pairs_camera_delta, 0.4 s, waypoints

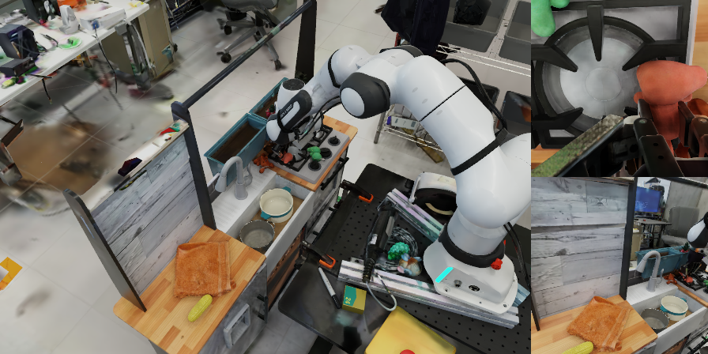R 66 -88 1549, -6 59 81, -58 64 -51, 24. Camera 1267, 0 -66 -75

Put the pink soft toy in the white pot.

position x=-6 y=-17 z=-68 rotation rx=-0.2 ry=+3.0 rz=+4.2 grip=-23
